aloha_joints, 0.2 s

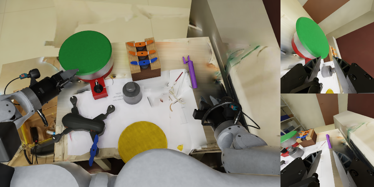R joints -16 9 -50 -114 90 -34 -4, 314 -374 113, 86 11 -49, -3 -96 -27, 31. L joints 36 -35 13 -101 -128 -16 -11, 440 37 132, 64 -69 -33, -12 -51 85, 33. Camera -19 -193 876, 44 3 -90, -8 -99 -7
[0.620, -0.611, 0.228, -1.761, -2.230, -0.278, -0.187, 0.40, -0.273, 0.164, -0.868, -1.983, 1.565, -0.591, -0.068, 0.38]

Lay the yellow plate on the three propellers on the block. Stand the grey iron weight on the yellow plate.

[0.461, -0.681, 0.289, -1.883, -2.046, -0.234, 0.163, 0.47, -0.326, 0.269, -0.992, -1.981, 1.647, -0.752, 0.132, 0.38]
